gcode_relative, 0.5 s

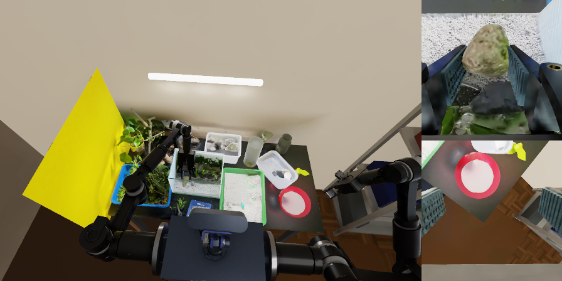R 305 -496 425, 30 0 -95, 62 -76 20, 84. L 444 188 86, -36 4 -93, 9 100 0, 38. Camera -118 14 1315, 57 3 -82, 7 -100 1

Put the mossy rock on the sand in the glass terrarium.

T2 G91 G1 X0.1 Y0.5 Z-3.3 A0.0 B0.0 C0.0 S32.3
